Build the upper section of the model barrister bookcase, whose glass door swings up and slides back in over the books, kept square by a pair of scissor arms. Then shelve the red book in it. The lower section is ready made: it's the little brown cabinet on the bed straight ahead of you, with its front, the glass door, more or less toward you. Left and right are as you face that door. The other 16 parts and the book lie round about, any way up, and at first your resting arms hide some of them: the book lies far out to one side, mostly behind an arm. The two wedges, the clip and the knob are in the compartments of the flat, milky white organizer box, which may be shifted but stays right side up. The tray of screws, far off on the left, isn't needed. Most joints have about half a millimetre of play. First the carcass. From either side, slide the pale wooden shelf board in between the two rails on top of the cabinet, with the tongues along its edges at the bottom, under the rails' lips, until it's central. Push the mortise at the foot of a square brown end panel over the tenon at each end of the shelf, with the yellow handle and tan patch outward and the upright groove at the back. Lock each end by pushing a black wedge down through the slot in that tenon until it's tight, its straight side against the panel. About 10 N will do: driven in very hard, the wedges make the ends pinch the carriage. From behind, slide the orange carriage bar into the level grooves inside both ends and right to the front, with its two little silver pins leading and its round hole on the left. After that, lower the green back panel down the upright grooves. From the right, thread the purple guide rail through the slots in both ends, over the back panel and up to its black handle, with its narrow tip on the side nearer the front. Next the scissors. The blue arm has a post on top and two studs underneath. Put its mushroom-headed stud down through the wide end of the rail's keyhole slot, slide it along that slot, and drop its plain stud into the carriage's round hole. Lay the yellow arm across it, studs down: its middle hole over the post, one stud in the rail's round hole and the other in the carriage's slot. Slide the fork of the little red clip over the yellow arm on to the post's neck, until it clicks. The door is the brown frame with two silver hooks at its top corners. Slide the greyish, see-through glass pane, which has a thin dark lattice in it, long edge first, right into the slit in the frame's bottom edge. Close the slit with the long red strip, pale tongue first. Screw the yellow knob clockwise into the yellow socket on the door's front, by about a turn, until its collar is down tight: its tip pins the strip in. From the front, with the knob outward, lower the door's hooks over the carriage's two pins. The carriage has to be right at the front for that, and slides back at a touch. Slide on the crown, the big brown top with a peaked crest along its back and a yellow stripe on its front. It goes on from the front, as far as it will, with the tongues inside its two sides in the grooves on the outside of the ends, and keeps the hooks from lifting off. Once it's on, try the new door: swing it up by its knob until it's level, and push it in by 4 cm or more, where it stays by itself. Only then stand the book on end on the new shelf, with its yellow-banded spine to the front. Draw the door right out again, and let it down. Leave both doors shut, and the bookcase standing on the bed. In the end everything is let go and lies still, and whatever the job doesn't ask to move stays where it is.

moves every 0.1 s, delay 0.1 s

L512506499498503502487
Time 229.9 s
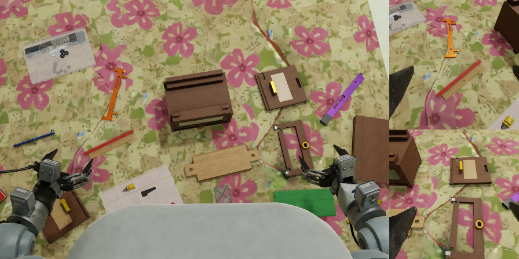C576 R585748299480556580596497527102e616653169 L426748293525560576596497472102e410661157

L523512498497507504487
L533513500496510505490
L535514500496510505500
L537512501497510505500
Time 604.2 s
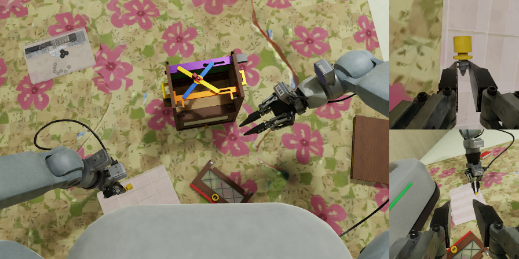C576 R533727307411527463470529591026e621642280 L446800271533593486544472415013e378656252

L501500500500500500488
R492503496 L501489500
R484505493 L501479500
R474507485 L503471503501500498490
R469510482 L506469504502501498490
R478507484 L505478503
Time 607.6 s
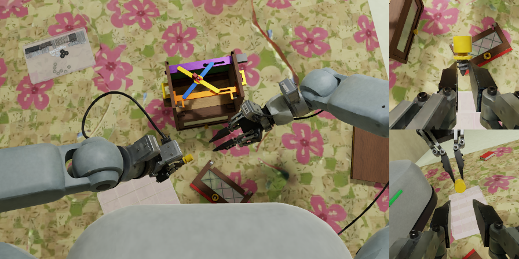C576 R514734298411527463470528591026e618646282 L495741284550586513538491408013e375645255

L509496505e507493519
L507497504
L507497503
L507498503
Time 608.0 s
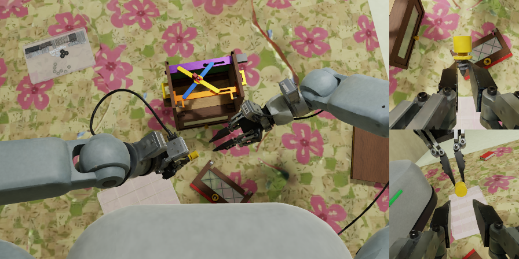C576 R514734298411527463470528591026e618646282 L498740286550586513538492408013e377644261

L508497504e507493516
L506497504e507489517
L502498502
hold
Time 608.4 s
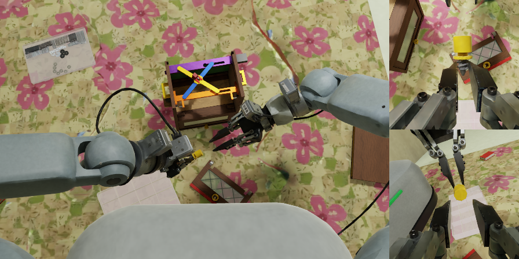C576 R514734298411527463470528591026e618646282 L500740287550585513538492408013e379642265

hold
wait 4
R498501499497501498500
R497501499494502497500
R495501499493502497500
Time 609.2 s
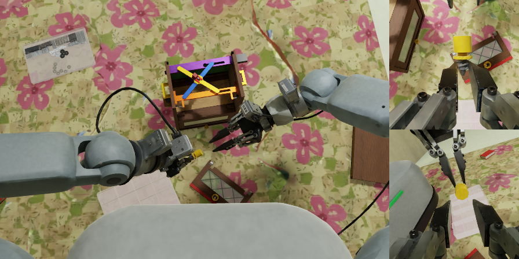C576 R514734297411527463472532590026e618646282 L500739287550586513538492408013e379642265

R494502499492502496500
R494502499492502496500
R495502499493502496500
R493502498493502497500
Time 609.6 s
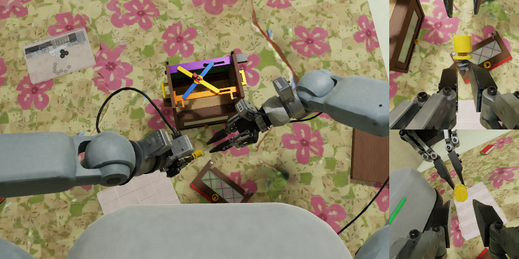C576 R512735297412528462477544587026e617647283 L500739287550586513538492408013e379642265

R491503497493502497500
R490504496496501498500
R491505496
R492504497
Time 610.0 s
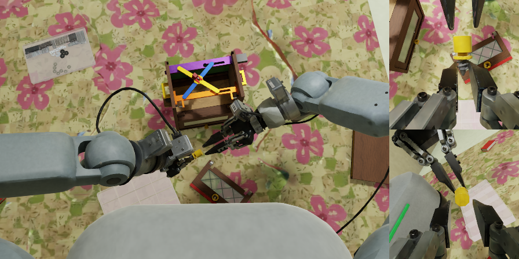C576 R509736295412528462480551584026e615647284 L500739287550585513538492408013e379642265

R493503498
R494503498
R494503498
R493504497
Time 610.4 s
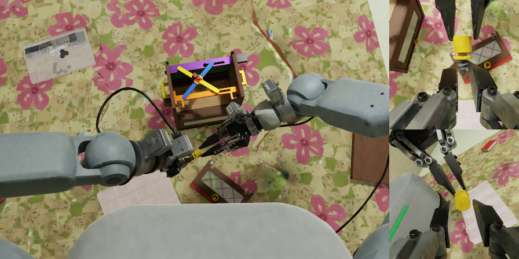C576 R507736294412528462480551584026e615648285 L500739287550585513538492408013e379642265

R495503498
R497502499
R499502501
R499502501500500499473
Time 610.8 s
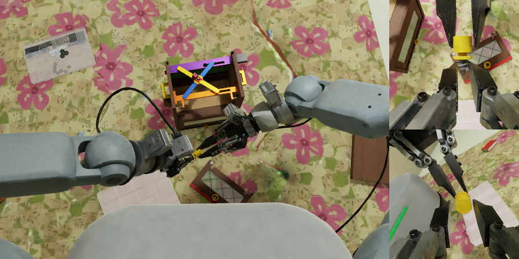C576 R505737293412528462480551584026e614649285 L500739287550585513538492408013e379642265

R500501501500500499473
R500501501500500500484
R500500501500500500484
R500501501500500500484
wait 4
L500500500500500500514
L500500500500500500514
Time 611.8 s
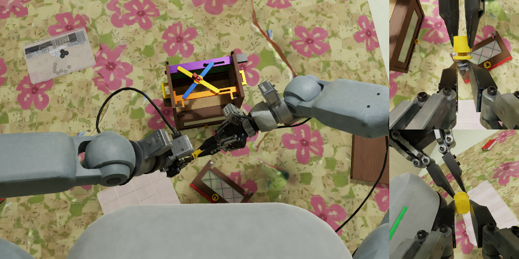C576 R505737294412529462480551584017e614649285 L500739287550586513538492408013e379642265

L500500500500500500512
hold
hold
hold
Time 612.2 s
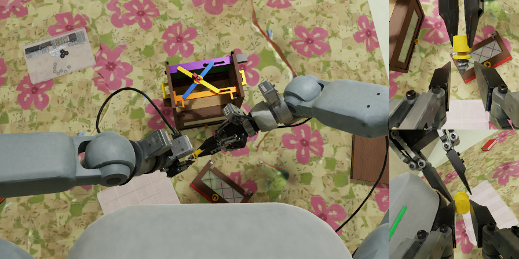C576 R505737294412529462480551584017e614648285 L500739287550586513538492408026e379641265

hold
R503500499504502498490 L494490498
R507501499507504496490 L488479496
R511500498511505494490 L483475495500502500500
R512500497514505492490 L482476495500505499500
R511498496514505492490 L487501499500510499540e495479498
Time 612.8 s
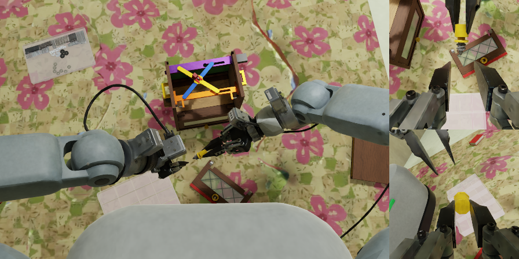C576 R509739294413540471489541591017e620644280 L495732285551585511535492407026e375637261

R510497496513505492490 L495526501499514499540e507491516
R507497496509504495490 L494530502499511500540
R507497496509503495490 L496530504499510499540
R510500498512504492490 L501534502499513498534
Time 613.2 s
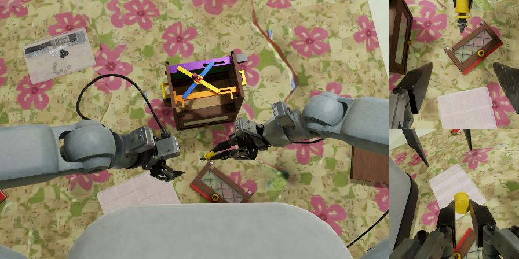C576 R514740293416552485499525597017e629636272 L493738285555584502518490402073e376633263

R507497498509503494490 L499531503499510500521
R506497496508503494490e512494480 L499532502499510499508
R510500499512504491490e513494476 L503535502499513497500
R506497497509503494490 L499532502498510499500
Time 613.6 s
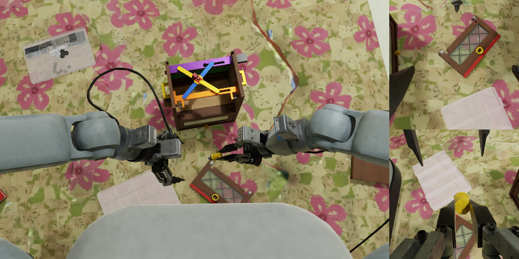C576 R519741293423563498506510599017e634633265 L495750285558581491499490401101e382637271

R504496496508502494490 L500532503499510498500
R510501499511503491490 L503535502500513496500
R507498497509503493490 L500532501499510498500
R507498496508502493490 L500532502499510497500e518524508
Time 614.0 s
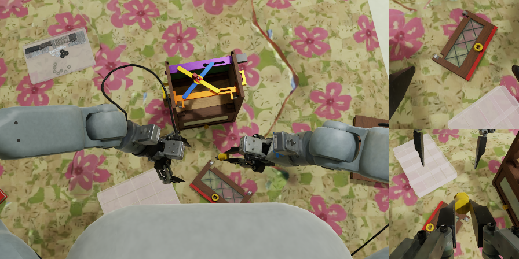C576 R522742292430571511510495599017e637631259 L496762286559578480481489402101e390643279

R510499498511503491490 L504535501500513495500e523529508
R507498498509502493490 L503531502500509497500
R506499494507502492490 L503531503500509497500
R511501498510503489490 L506534501500512494500
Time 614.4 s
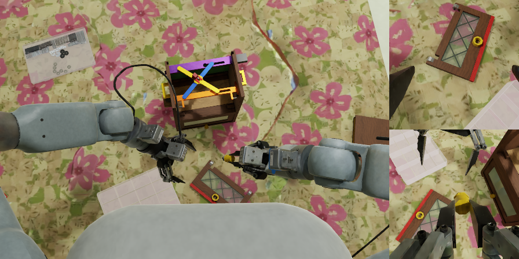C576 R526742291440576523512480597017e639629255 L498773286560574470464491407101e398652283

R506499495507502493490 L504530501500509496500
R500498495511486493490 L502531501500508496500
R500498500517474491490 L505530499500510495500
R499499499515475491490e500499501 L505530498500509496500
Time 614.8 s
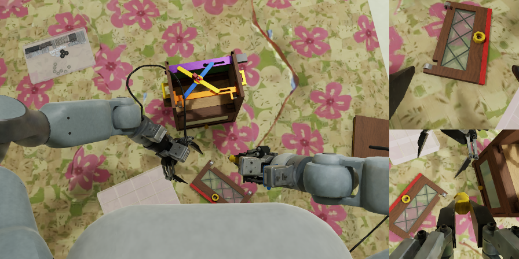C576 R529743291446579530497463593017e639629254 L501784286561569460449495414101e409662286

R499499499508487495490e500501498 L500519502500504498500e516520494
R499498500506490497490 L500515501500503499500e512519492
R500498500508487496490 L505513499500504497500
R500499501508487496490 L508513497500504497500
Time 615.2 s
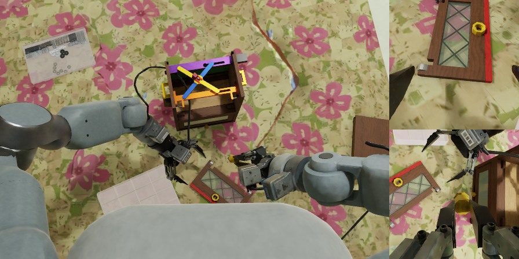C576 R529743290445579529473451583017e639629255 L503791286560566455442498419101e418670285

R499499500506489496490 L503512498500503498500
R500499501505492497490 L501510498500503498500
R500499501505493498490 L501509498500502499500
R500499500504493498490 L502508498500502499500e509513491
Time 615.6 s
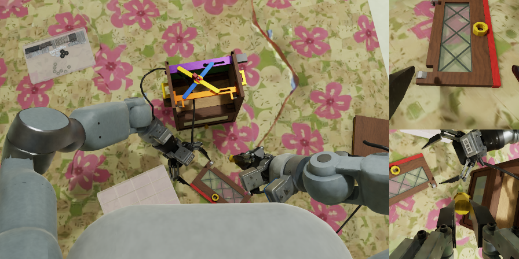C576 R529743290445579528459446573017e638628256 L505795285561563452437501422101e424675284

R500499501504493497490 L502507498499502499500e509514490
R500499502504494497490 L504506499499501498500
R499499501513479493490 L502505500
R499499501522463488490 L499503500
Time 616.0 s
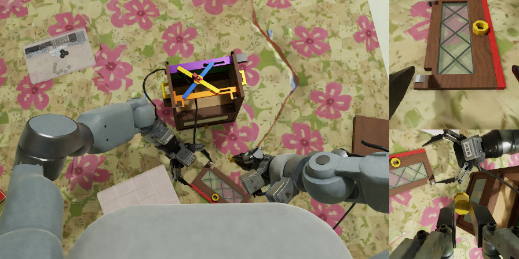C576 R529743290445579527446442561017e638627258 L506797285560562450435502424101e428679282

R501499500524459485490e498496505 L498501500
R502499501525460485490e499498503 Le497505494
R500498501525460486490 Le496506493
R499499499524459486490
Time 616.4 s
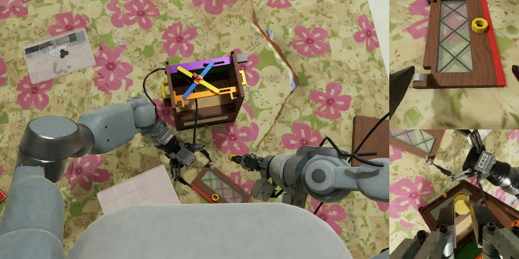C576 R529743290446581523416446496017e637625261 L506798285560562449434502425101e428680281

R499499500524459486490
R500499500524459486490e497495507 L498502499
R501499501525459486490e498496505 L498502499
R499498501525460486490 L498501499
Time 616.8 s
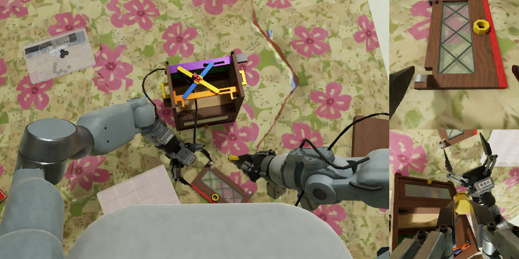C576 R530743290449583521432477430017e635622266 L506798285560562450435502424101e428681280

R499499499524459486490 Le497504494
R498498498523459486490 Le497505493
R500499499513477492490e496494507
R499499498503494498490e501501497
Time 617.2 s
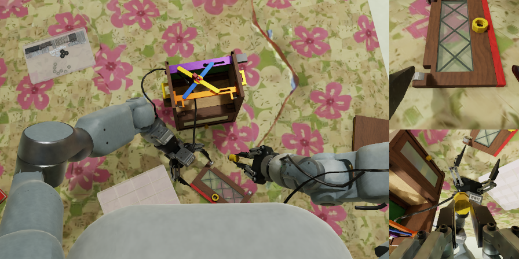C576 R530743291453585523480515403017e631619272 L506798285560562450435502424101e427682278

R499499499
R498498499
R498498499
R498498499
R498498499
R498498499
R498498499
hold
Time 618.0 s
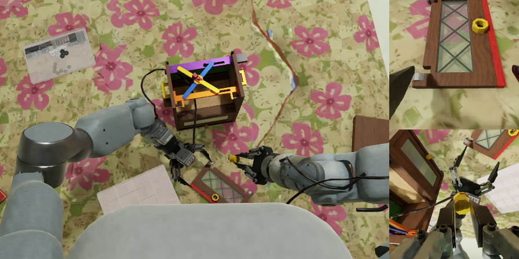C576 R530743290453585523483517403017e632619271 L506798285560562450435502424101e427682278

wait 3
L506505496
L510510493
L511509493
L508507494
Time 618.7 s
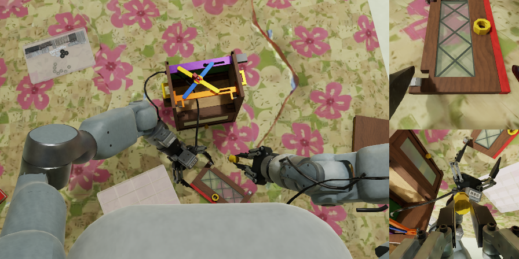C576 R530743290453585523483517403017e632619271 L508800283560562449435501424101e429683277

L505507496
L506506495
L506506496e505508492
L505505497e504507492
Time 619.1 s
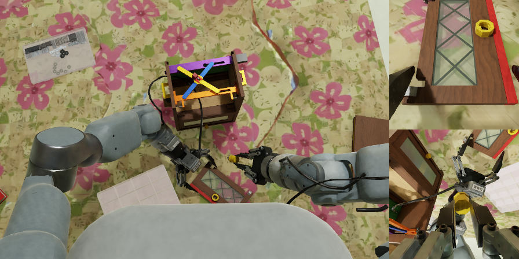C576 R530743290453585523483517403017e632619271 L510803281560562449434501424101e432685276

L507503498
L506503498
L505503498
L504502499
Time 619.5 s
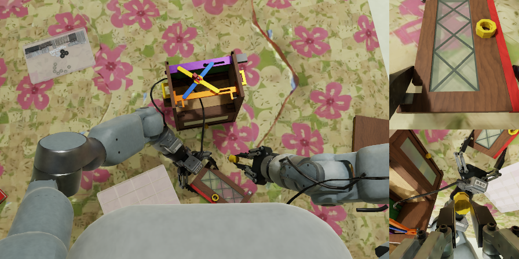C576 R530743290453585523483517403017e632619271 L512804280560562449435501424101e434687274

L502501500
hold
hold
hold
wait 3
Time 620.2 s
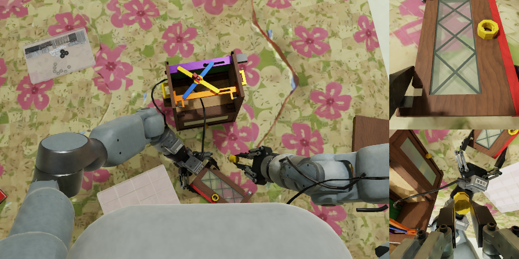C576 R530743290453585523483517403017e632619271 L512804279560562450435501424101e434687274

hold
hold
L500500500500500500460
L500500500500500500460
L500500500500500500460
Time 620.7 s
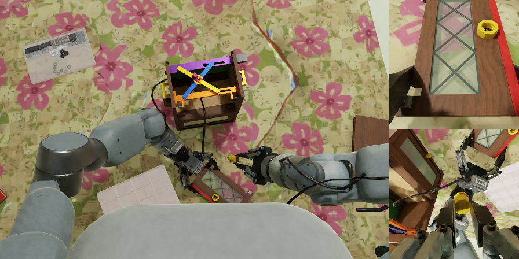C576 R530743290453585523483517403017e632619271 L512804279560562450435502424097e434687274

L500500500500500500460
L500500500500500500460
L500489500
L500478500
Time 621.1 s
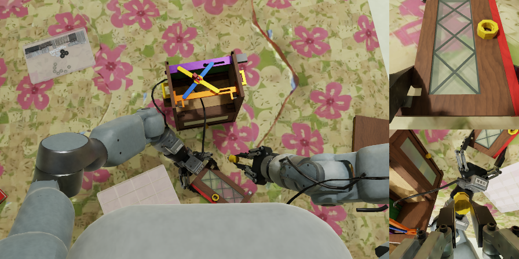C576 R530743290453585523483517403017e632619271 L512804279560562450435501424097e432687274

L500464500503499503490
L502457498506498507490
L505443499508499509490
L507436503509499511490e459469504
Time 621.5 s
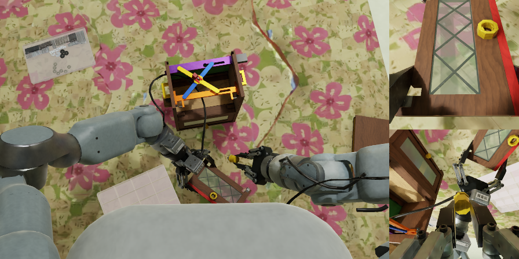C576 R530743290453585523483517403017e632619271 L510792280554571455438498421097e417678276

L507436516510499511490e473472507
L508440526510498511490
L507447538510498512490
L506452542510498513490
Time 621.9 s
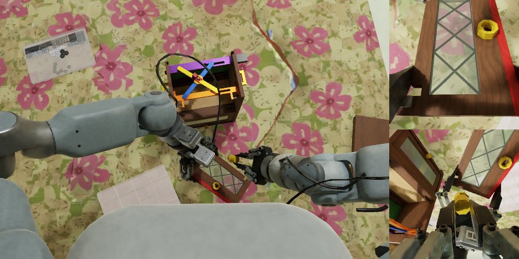C576 R530743290453585523483517403017e632619271 L510771287540586467442495419097e408667281

L511454542510498514490
L516453538510498514490
L513470523506499507490e518488516
L505488508e504498503
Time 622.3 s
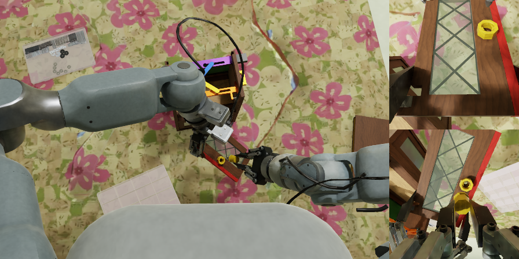C576 R530743290453585523483517403017e632619271 L513753303522595479446494416097e414657291

L498500499
hold
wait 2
R498505502500500500509
R496510504
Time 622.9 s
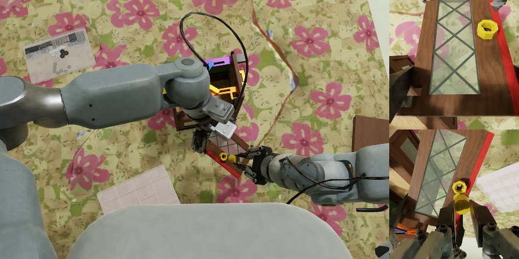C576 R529743290453585523483516403017e631619271 L513752304522596480446495416097e415657292

R497512505
R499511505
R499508504
R499507503
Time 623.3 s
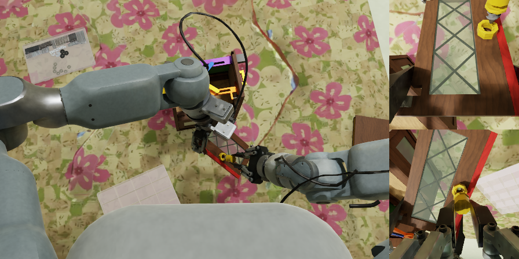C576 R528746291452585522483516403018e629622275 L513752303522596480446495416097e415657292

R498506503
R499506503
R499505504
R499505503
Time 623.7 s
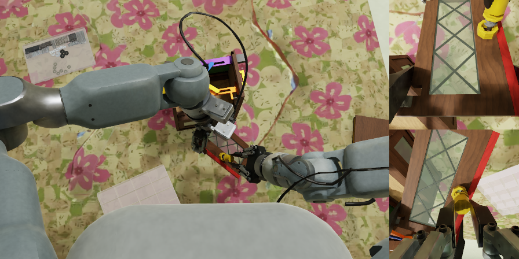C576 R527748291452585522483516403018e628623277 L513752304522596480446495416097e415657292

R498505503
R498506503
R500505502 L502499499
R501503502 L503498499
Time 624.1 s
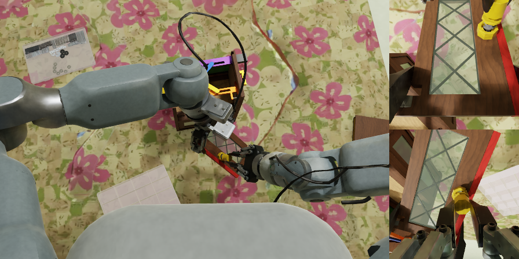C576 R526750292452585522483516403018e627624278 L512753304521596480447494416097e415657292

R502502502 L503498499
R502502502 L503498499
R502502501 L503498499
R502502501 L503498499
R502502502 L503498499
R501502502 L502499499
R501502502 L502499499
R501502502 L502499499
R501502502 L502499499
R501501502
R501501502
R501501502
R501501502
R501501502
R501500502
hold
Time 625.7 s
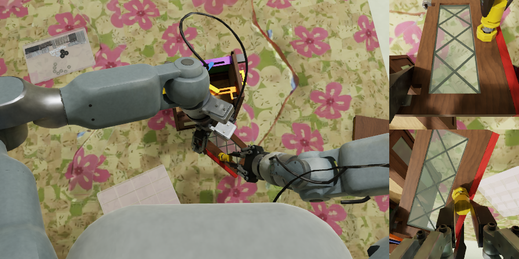C576 R526750292453585522483516403018e627625278 L513752303522596480446495416097e415657292

hold
R501501501503501504506
R501502500505500508500
R502503498493515511500
R502502499479530513500
R500501500476534514500
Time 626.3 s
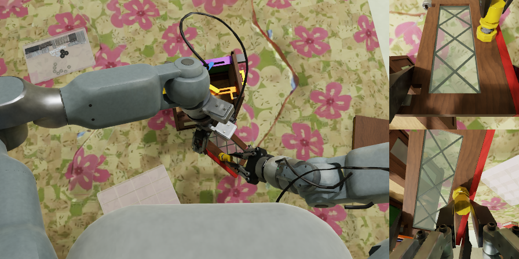C576 R526751292446580525466507406018e629628274 L514752303522595480446495416097e415657292

R499501500476534514500 L498501501
R500501499476534514500e511513477 L498501501
R500501499476533515500e510513477
R499501499476534515500
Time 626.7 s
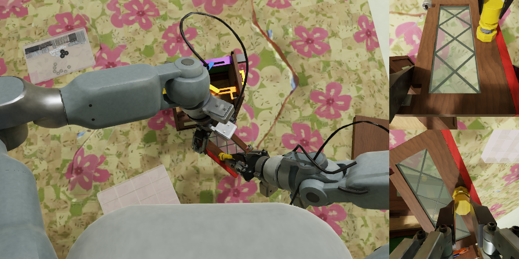C576 R526751292443578525428466440018e633632266 L514752303522595480446495416097e415657292

R499501499476534514500 L498501501
R499500499476534514500
R499500499476534515500
R499500499476534515500e505510482
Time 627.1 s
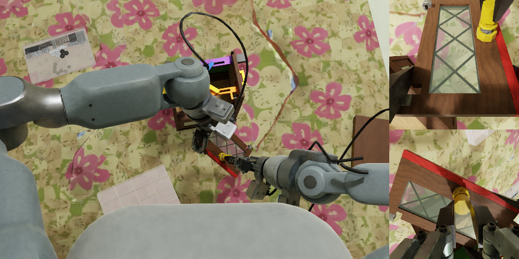C576 R525751292441576526421439499018e636635260 L514752303522595480446495416097e415657292

R499500499476533514500e505511482
R499500500476534515500
R499500500476534515500
R499500500476534514500
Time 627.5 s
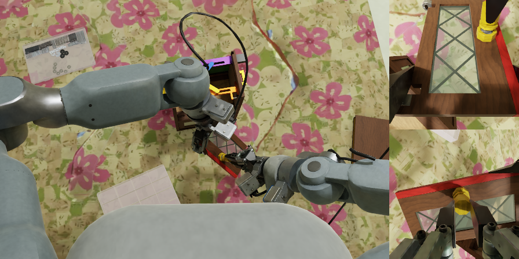C576 R525751292439574529450436558018e637639254 L513752303522595480446494416097e415657292

R499500500477534514500
R499500500477534514500
R500500500476534514500
R499500500476534514500e502509484
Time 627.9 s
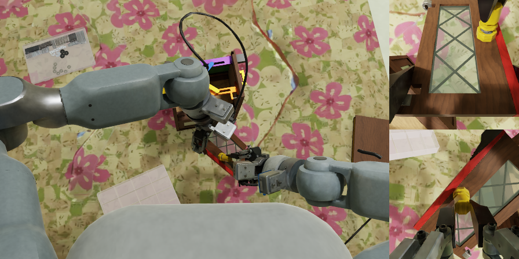C576 R525751293441574532501460592018e638642251 L513752303522595480446494416097e415657292

R499500500477534514500e501510484
R499499500477534514500
R500500500477534514500
R500500501476534514500
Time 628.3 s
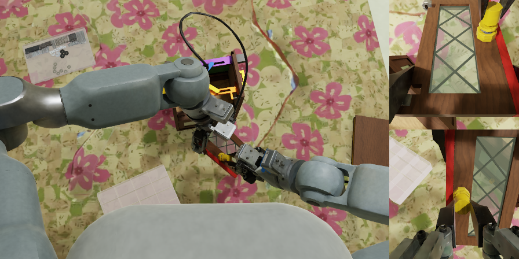C576 R525751293444575535552499585018e638645246 L513752303522595480446494416097e415657292

R500500501476534514500
R500500501477535514500
R500500501477535514500
R500500500476534514500e499508487
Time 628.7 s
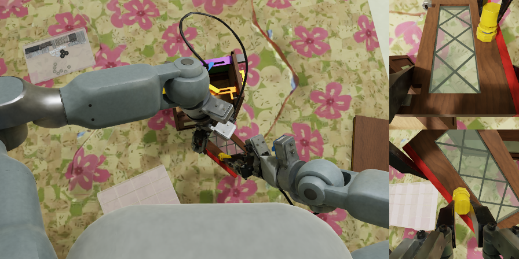C576 R525752293446577535582539542018e638647243 L513752303522595480446495416097e415657292

R500500500476533513500e499509487
R500500501476534513500
R500500501476534513500
R500500500476534514500
